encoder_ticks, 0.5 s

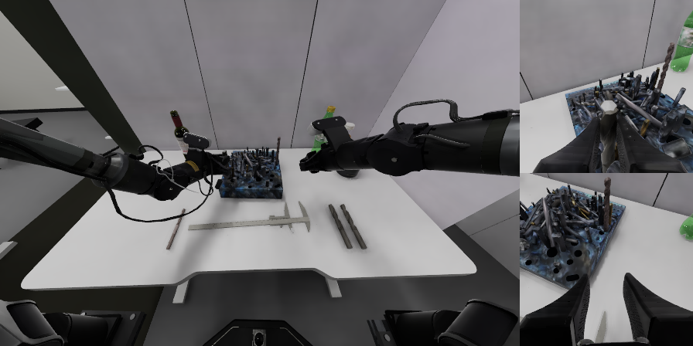R joints 26 82 -43 -15 9 15, 351 -155 190, 69 29 -66, 39 -92 0, 32. L joints -26 102 -39 0 -40 1, 411 110 156, 85 -41 -33, -44 -90 -1, 16. Camera 17 -11 456, 73 0 -68, 0 -100 0
2339,2984,1553,1876,2152,2215,32,1747,3211,1604,2051,1593,2058,16

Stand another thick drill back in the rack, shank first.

2339,2984,1553,1876,2152,2215,32,1749,3234,1621,2057,1538,2050,0
